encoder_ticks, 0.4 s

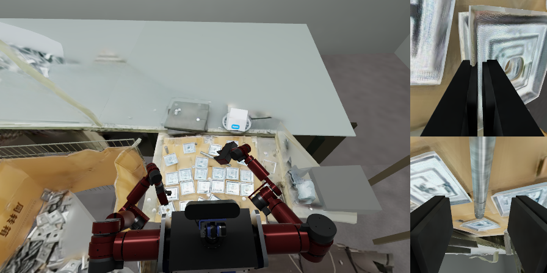R joints 156 -109 54 33 43 -62 -28, 576 -81 75, 31 55 -78, -87 49 1, 40. L joints -109 -89 131 -105 -45 125 7, 279 258 40, -41 -16 -90, -84 -31 44, 3. Camera -118 22 1305, 57 -2 -82, -4 -100 -1
3822,804,2662,2422,2538,1343,1726,40,804,1038,3543,856,1533,3465,2131,3

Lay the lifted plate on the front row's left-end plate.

3822,804,2662,2422,2538,1343,1727,40,808,1041,3545,866,1540,3454,2141,0
